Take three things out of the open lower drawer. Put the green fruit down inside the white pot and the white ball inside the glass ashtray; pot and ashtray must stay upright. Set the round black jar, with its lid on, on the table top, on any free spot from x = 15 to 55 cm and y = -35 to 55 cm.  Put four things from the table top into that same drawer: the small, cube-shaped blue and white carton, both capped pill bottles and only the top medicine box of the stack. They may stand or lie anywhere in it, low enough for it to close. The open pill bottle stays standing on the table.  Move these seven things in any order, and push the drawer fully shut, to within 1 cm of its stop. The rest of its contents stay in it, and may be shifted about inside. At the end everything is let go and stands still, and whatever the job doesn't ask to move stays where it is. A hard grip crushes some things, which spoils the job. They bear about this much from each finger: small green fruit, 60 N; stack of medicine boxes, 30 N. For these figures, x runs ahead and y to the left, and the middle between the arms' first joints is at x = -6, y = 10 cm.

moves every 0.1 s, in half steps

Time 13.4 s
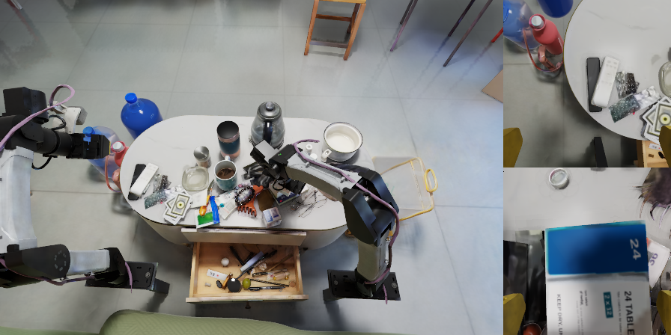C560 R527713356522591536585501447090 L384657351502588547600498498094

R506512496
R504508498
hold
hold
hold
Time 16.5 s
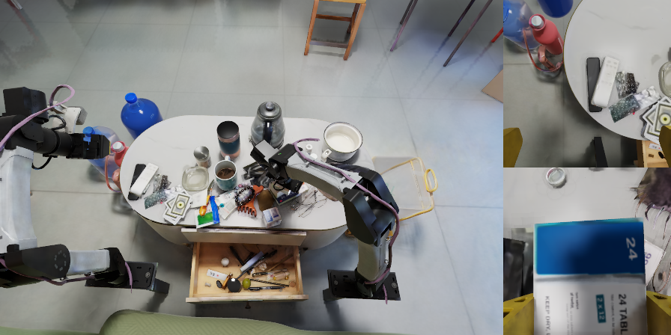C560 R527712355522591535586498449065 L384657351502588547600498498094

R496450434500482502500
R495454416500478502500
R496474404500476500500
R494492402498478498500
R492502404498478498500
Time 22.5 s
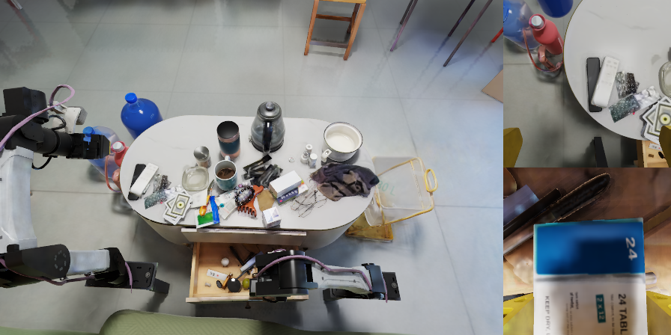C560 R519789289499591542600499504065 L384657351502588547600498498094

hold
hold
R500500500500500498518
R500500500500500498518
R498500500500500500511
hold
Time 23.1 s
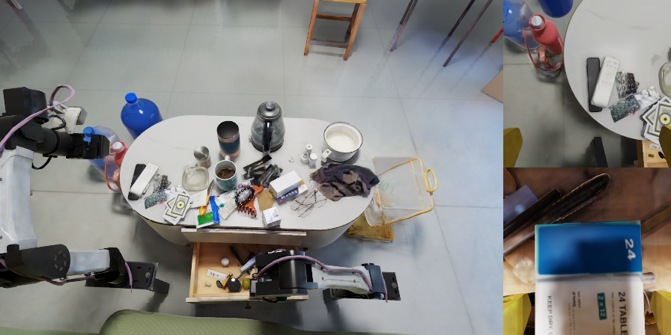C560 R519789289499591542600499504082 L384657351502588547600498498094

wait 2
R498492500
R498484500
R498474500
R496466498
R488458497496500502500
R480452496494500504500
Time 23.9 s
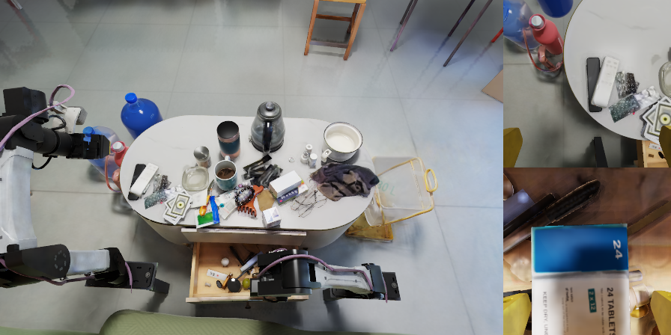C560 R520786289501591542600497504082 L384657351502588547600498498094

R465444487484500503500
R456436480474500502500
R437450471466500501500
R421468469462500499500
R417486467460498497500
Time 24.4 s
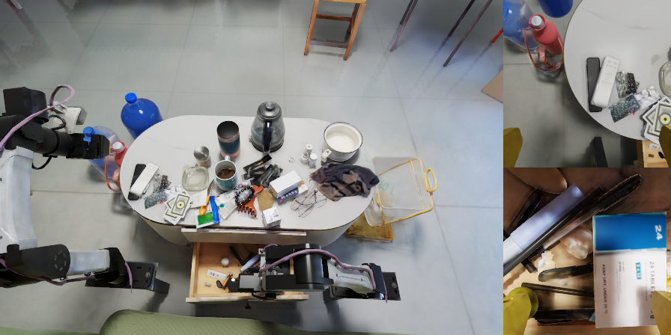C560 R508778286498595530600501503082 L384657351502588547600498498094

R425494464459498495500
R435502463459496493500
R442510461459496489500
R444512461459496489500
R445508463459496489500
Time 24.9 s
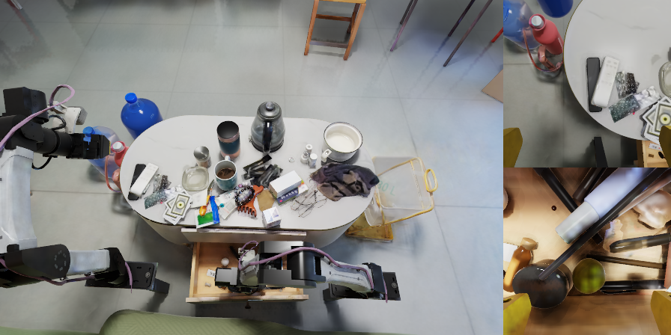C560 R490778281497599511600502503082 L384657351502588547600498498094

R465504471467496493500
R472508476471496492500
R480514480477496492500
R470518482479498494500
R473512484482498498500
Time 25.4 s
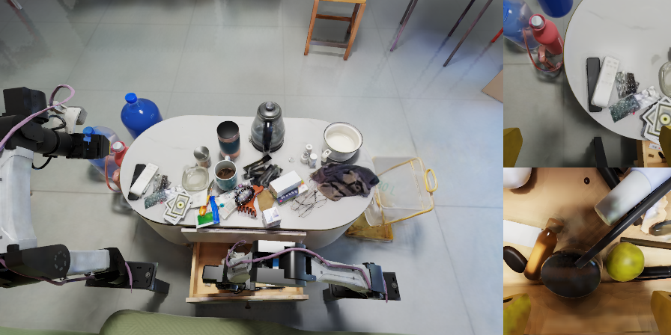C560 R482780278500600499600500503082 L384657351502588547600498498094

R479510488484498497500
R483510491488498499500
R486512495488498499500
R488512495490498499500
R486510495490498499500
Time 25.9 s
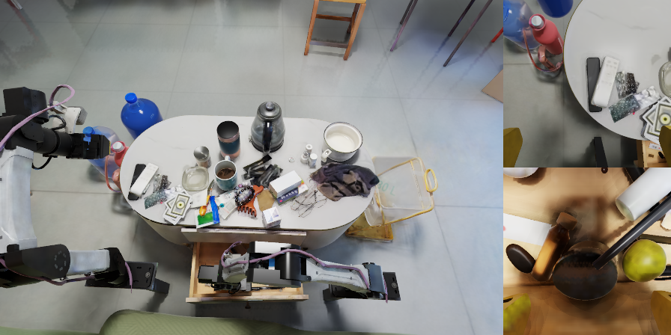C560 R479783276501600496600499503082 L384657351502588547600498498094

R482510496490498501500
R486506497492498501500
R492504497492498501500
R496502496492498501500
R496500496492498501500
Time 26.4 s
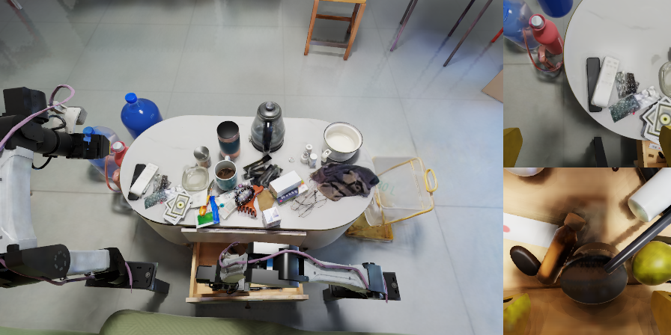C560 R478784276502600496600498503082 L384657351502588547600498498094

R494500497492498503500
R494500497492498503500
R494500499494498503500
R494500501
hold
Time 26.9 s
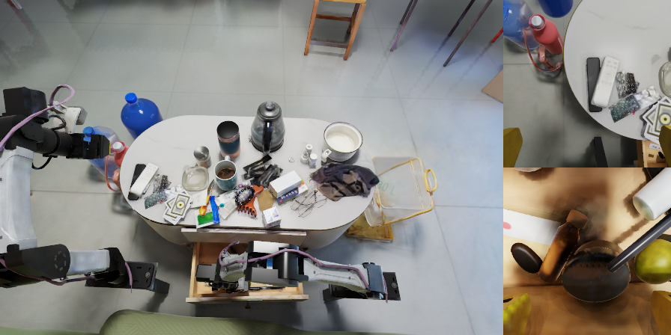C560 R477784276501600493600499504082 L384657351502588547600498498094

hold
hold
hold
hold
R502510500500502500485
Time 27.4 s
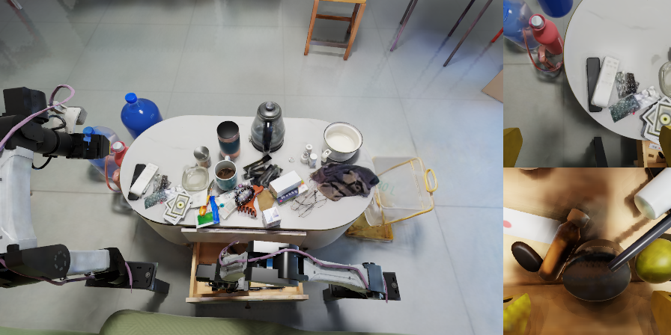C560 R477784276501600492600499504079 L384657351502588547600498498094

R504518500500502500485
R504516500500502500491
R502516500
R498514500
R498516500
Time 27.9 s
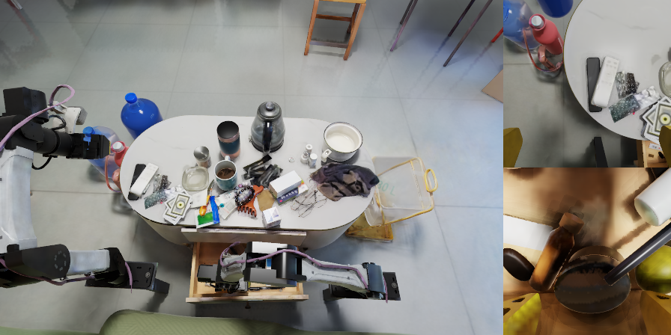C560 R478787276502600492600499504067 L384657351502588547600498498094

R498518500
R498518500
R496514500
R496508500
R498504500
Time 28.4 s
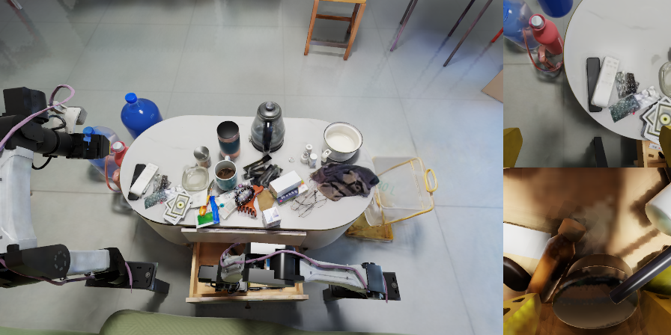C560 R478790276501600492600499504067 L384657351502588547600498498094

hold
hold
R502502500500500500494
R502502500500500500494
R502502500500500500489
R502500500500500500489
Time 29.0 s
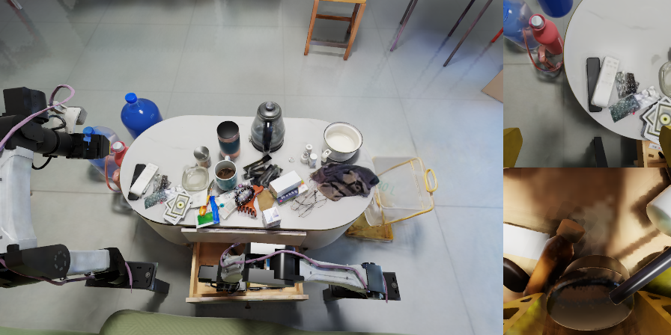C560 R478790276501600492600499504057 L384657351502588547600498498094

R502500500500500500489
R502500500500500500489
R500500500500500500494
R502500500500500500494
R502492500500500500494
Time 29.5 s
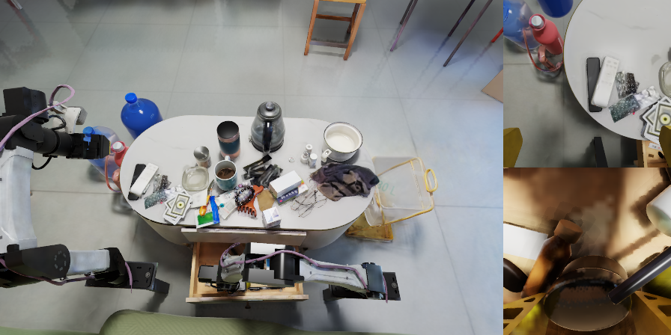C560 R478790276501600492600499504054 L384657351502588547600498498094

R502482500500500500504
R502474500
R502466500
R504442502
R500416502
R503372506
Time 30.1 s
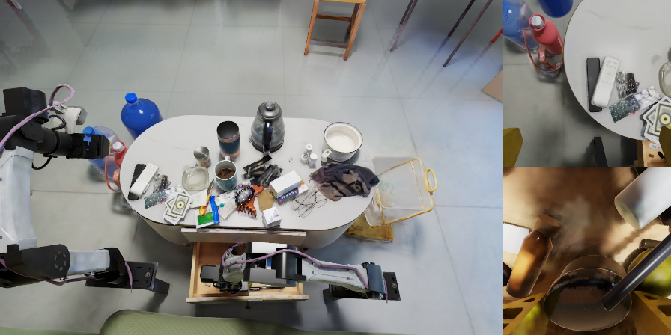C560 R481786276503600492600497504054 L384657351502588547600498498094

R501338508
R519324512
R537328515
R566342519500500500500
R582354519
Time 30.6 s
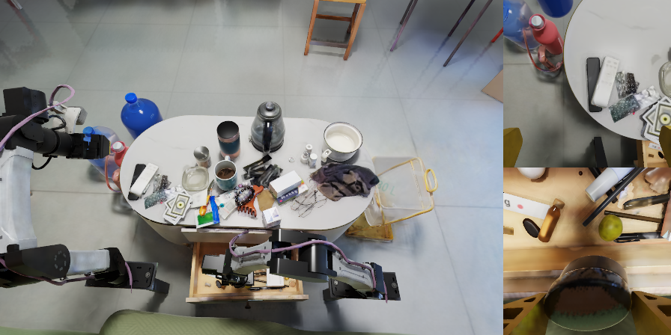C560 R487757278500600492600501502054 L384657351502588547600498498094

R588358519
R586358519500498498500
R586358519
R590360518500498498500
R590378518
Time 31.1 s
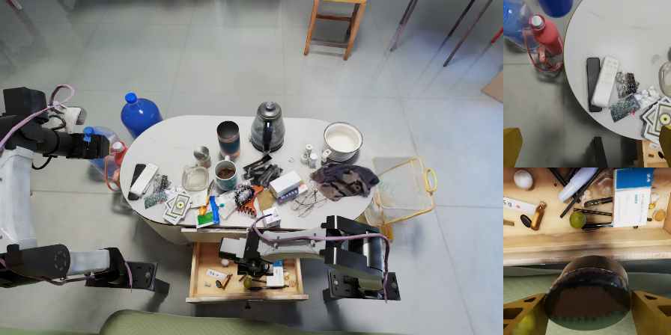C560 R501732283498600493600502500054 L384657351502588547600498498094

R590394520499498494500
R588416523499498492500
R587428527499496492500
R585438533499496494500
R583442537499494494500
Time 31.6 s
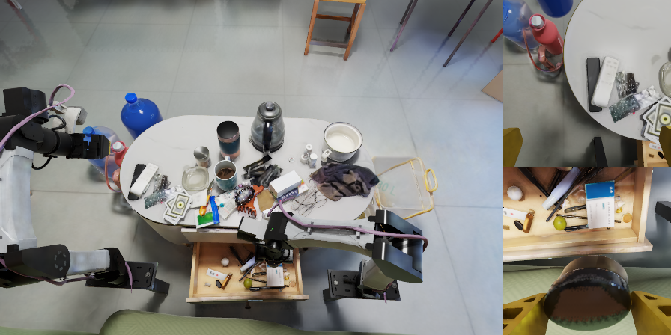C560 R514718290499600492600501498054 L384657351502588547600498498094

R584450543500494496500
R582456545500492496500
R582464547500492496500
R578470550500490498500
R577476552502490498500
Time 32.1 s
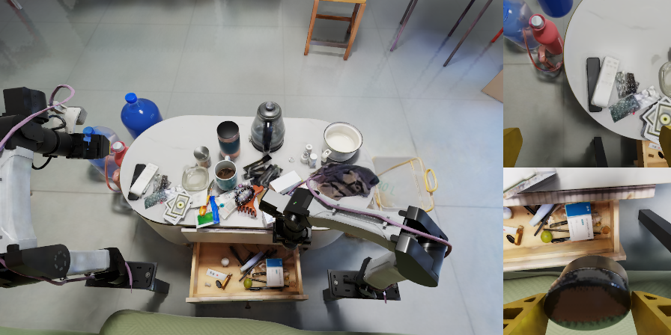C560 R527712302499600491600500495054 L384657351502588547600498498094

R575478552502488498500
R573480552502488498500
R573480554502488500500
R575480552504488500500
R575478552504488500500
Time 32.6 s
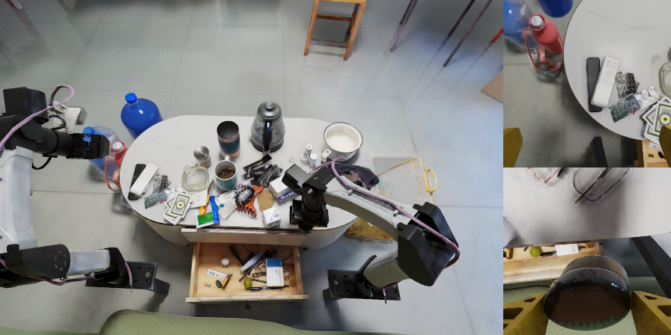C560 R541711315499600490600500493054 L384657351502588547600498498094

R574478548504486500500
R576480546504488500500
R578480542504488500500
R578480540504488500500
R579480535506486499500
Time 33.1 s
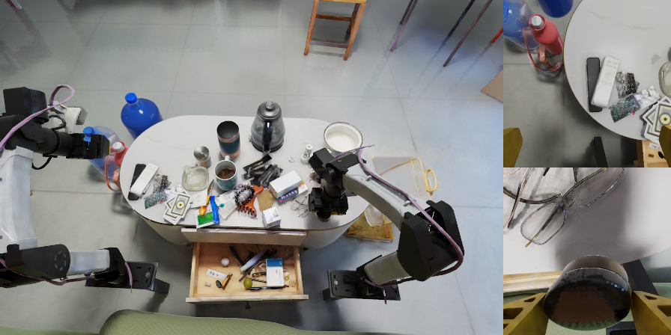C560 R556711324499599490600500492054 L384657351502588547600498498094

R579482533506486499500
R581482531506486499500
R583484527504488500500
R585486527504488500500
R583486527504488500500
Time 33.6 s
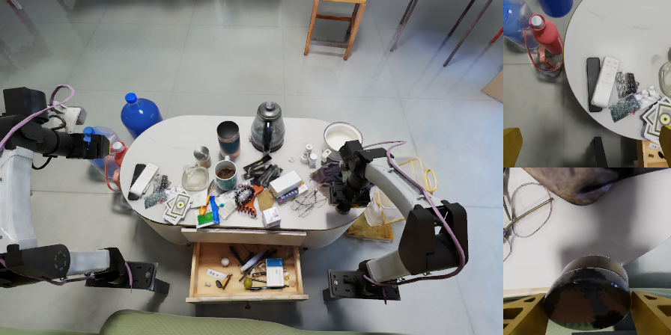C560 R574711330498600490600501492054 L384657351502588547600498498094

R570506524504486498500
R556520521504486498500
R536520517504486498500
R517528509504488500500
R506530503504490500500
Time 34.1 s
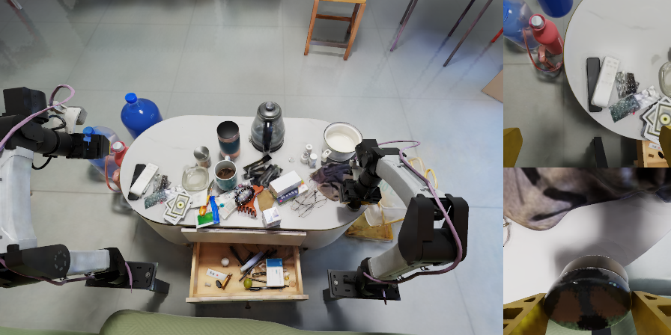C560 R582716333498600491600501495054 L384657351502588547600498498094

R502532500504494500500
R502526502
R503520506
R503516506
R502514504
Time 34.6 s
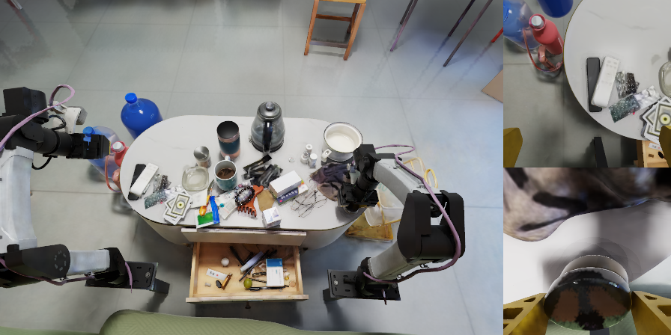C560 R582721333498600491600501496054 L384657351502588547600498498094

R502516500
R502516500
R502514500
R502508500
hold
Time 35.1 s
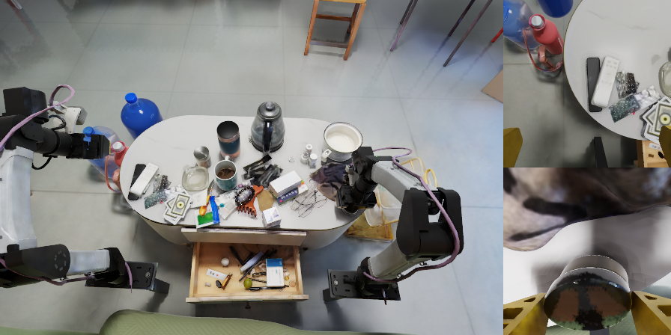C560 R582724334498600492600501496054 L384657351502588547600498498094

hold
R502498498
R502498496
R502496496
R502496498
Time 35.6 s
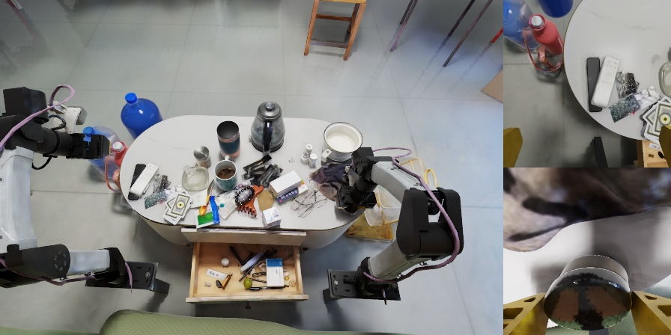C560 R583725333498600492600501497054 L384657351502588547600498498094

R502496500
R502496500
R500496500
R500496500
R500496500
R500496500
R500496500500500500517 L515516487500506500460
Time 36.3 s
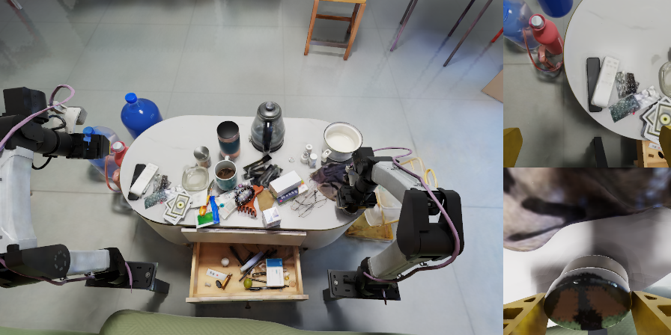C560 R583724334499600492600501498056 L384657351503589546600498498086

R500498498500500500517 L530530475500510500460
R500490498498500500512 L543544462500516500471
R500482500 L551540460506518501492
R500474500 L551538460508518501495
R499466506 L551540464508518501500
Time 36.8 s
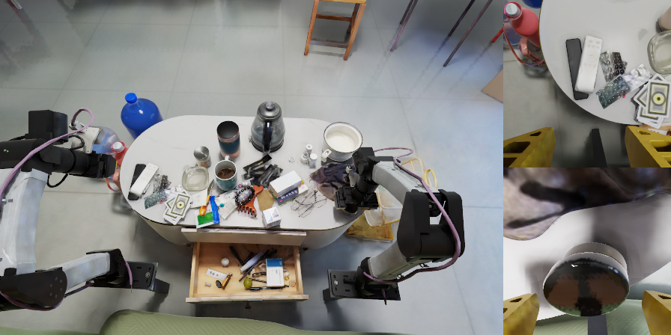C560 R583723332499600490600501498070 L394667341508590543599497486048

R499456512 L547542466508518501500
R499452514 L545546468506516501500
R494436521506496499500 L542542470506514501500
R490422527510494499500 L540536473508512501500
R488422527510494499500 L531528481508508499500
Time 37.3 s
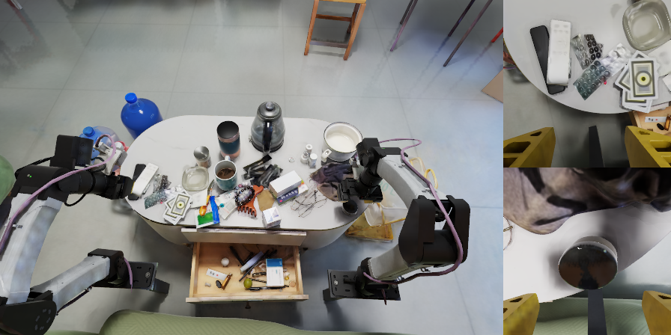C560 R583712336499600495600501498070 L404678333514590542596498472048

R483432538520486500500 L532532477506508499500
R476444544526476502500 L536538475506510499500
R472454551530472501500 L545546466504514500500
R471456561536472503500 L545548464506512499500
R476468554530480501500 L545546466506510499500
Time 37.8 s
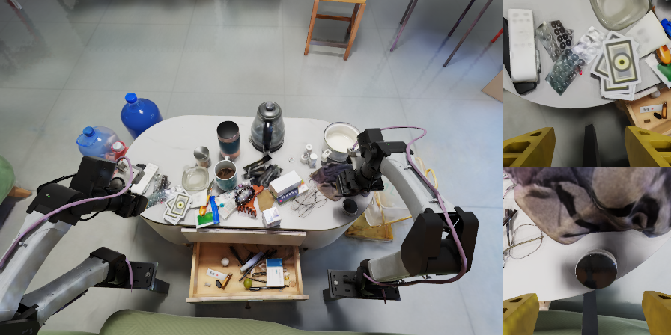C560 R580703341499600508599500510070 L414687324520590539591498459048

R483478542522486502500 L545546468506510499500
R487484531514492503500 L546546470506508499500
R490488527510494503500 L544546472506506499500
R490488525508496503500 L544548472506506499500
R490488525508496503500 L544546474508504497500
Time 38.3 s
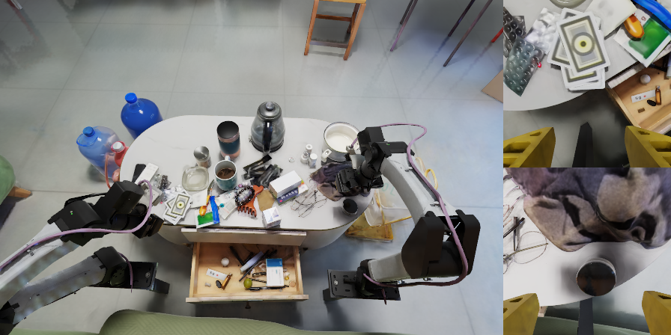C560 R579702343498599513599500514070 L424698314525590536584498446048

R492490521508498501500 L546548476508506497500
R491496515 L548548478508506495500
R495502506 L548550480507506493500
R498502502 L551552482507506493500
L553554483509508493500
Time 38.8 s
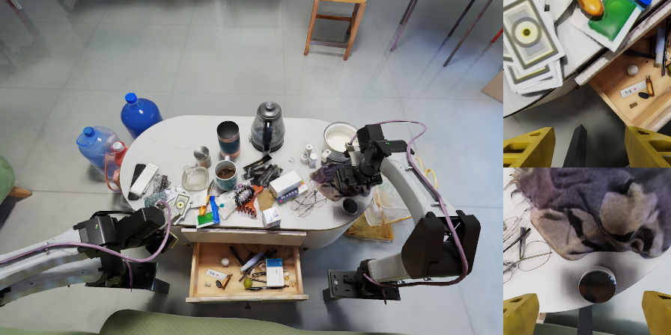C560 R578701345498599516599499515070 L433711306529590532576499435048

L555554485509510491500
L557554489509510489500
L559554491509512489500
L564554493509514487500
L564554493511516485500
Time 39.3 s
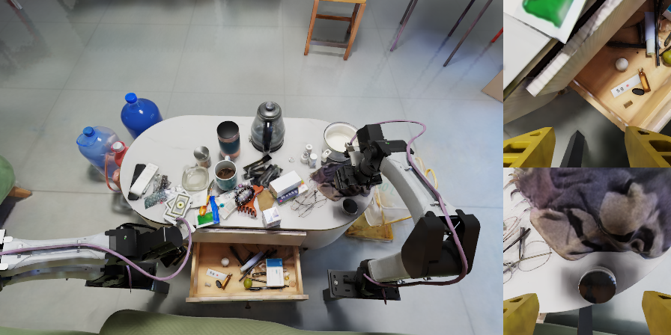C560 R578701345498599516599500515070 L441725300531591529567500426048

L566556494511518483500
L570552496510520481500
L572554498510522481500
L574554496510524479500
L576554494510526477500
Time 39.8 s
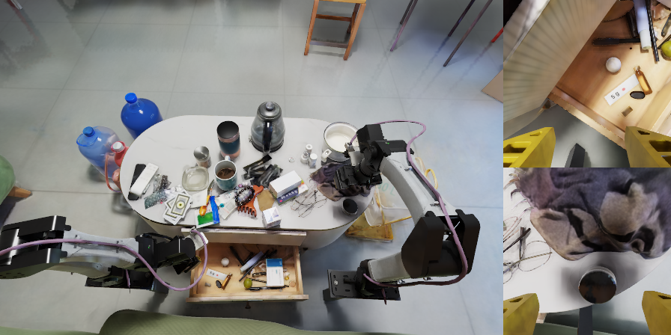C560 R578701345498599516599500515070 L448741298535590526558502418048

L580552493508528475500
L582550495508528473500
L584548495508528473500
L582550495508528473500
L582550495508528473500
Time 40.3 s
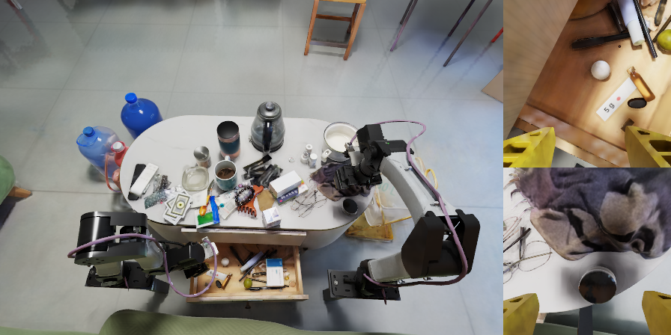C560 R578701345498599516599500515070 L455758296540589521545501411048

L584548499508526473500
L583550503506522473500
L573552506506520475500
L559556509504516480500
L543534508505512484500
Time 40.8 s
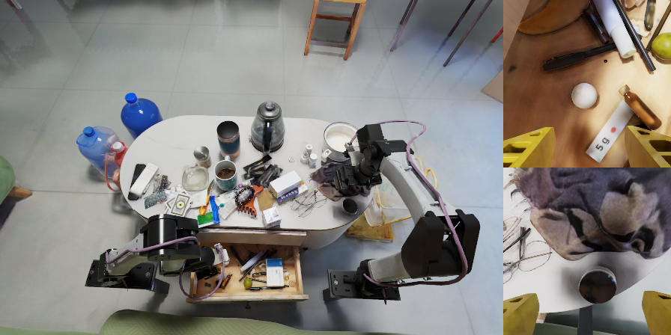C560 R578701345498599516599500515070 L464772295548586517534500406048

L533530511505508486500
L529526512503506488500
L521536512503504492500
L513532511502504496500
L509526507502504496500
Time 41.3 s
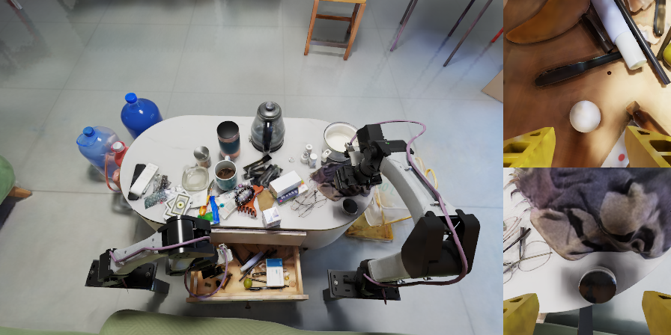C560 R578701345498599516599500515070 L468779297552583517532499405048

L506522505
L504520506
L503520506
L503518506
L501518506
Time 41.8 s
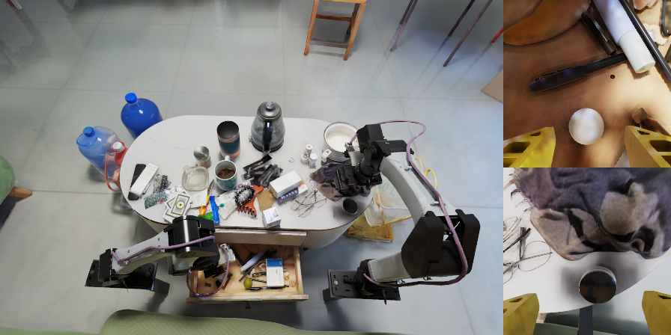C560 R578701345498599516599500515070 L469783298553583517532499405048

L498516504
L498510504
L498506502
L496504502
L496504500
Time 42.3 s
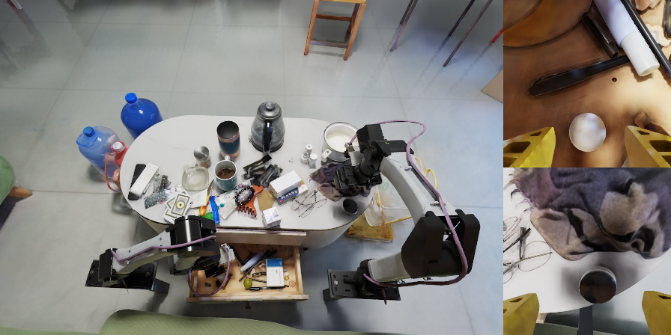C560 R578701345498599516599500515070 L470784299554582517532499405048

L496506500
L496504500
hold
hold
hold
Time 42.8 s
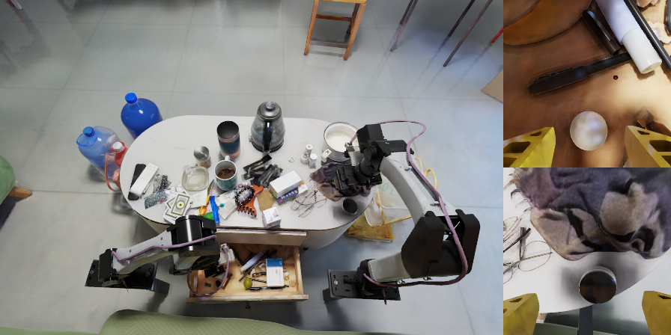C560 R578701345498599516599500515070 L470784299554582517531499405048

hold
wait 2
L498510500
L498518502
L498524502
L500522502
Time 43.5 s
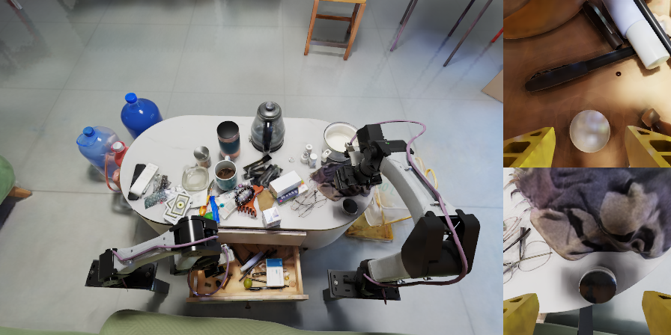C560 R578701345498599516599500515070 L469787299554583517531499405048

L502512502
L506512501
L506512501
L504514502
L502514502
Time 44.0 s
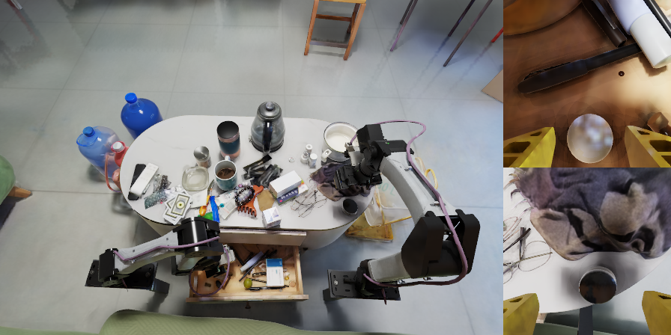C560 R578701345498599516599500515070 L470790299554582517531499405048

L504516502
L504512502
L502506500
hold
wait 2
L500500500500500500494
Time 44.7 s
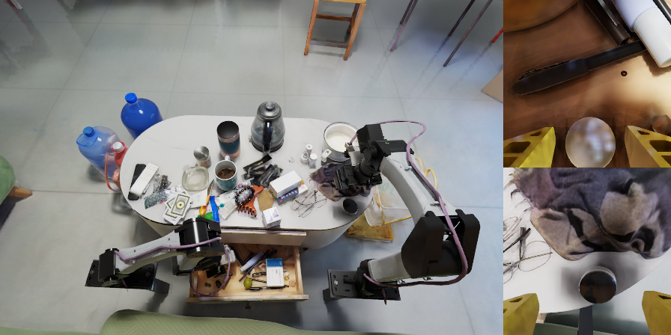C560 R578701345498599516599500515070 L470792300554582517531499405046

L500500500500500500494
L500502500500500500489
L500500500500500500489
L500500500500500500489
L500500500500500500489
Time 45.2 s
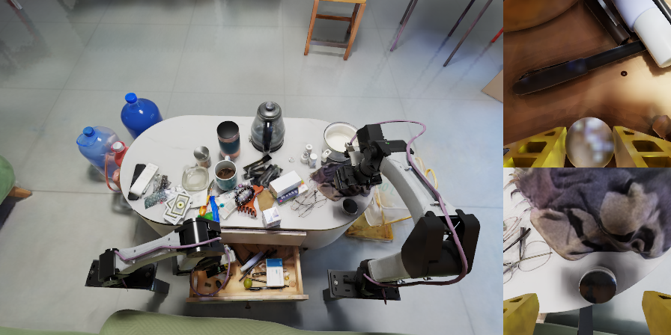C560 R578701345498599516599500515070 L470792300554582517531499405031

L500500500500500500489
L500500500500500500489
L500500500500500500494
L500500500500500500494
L498492500500500500494
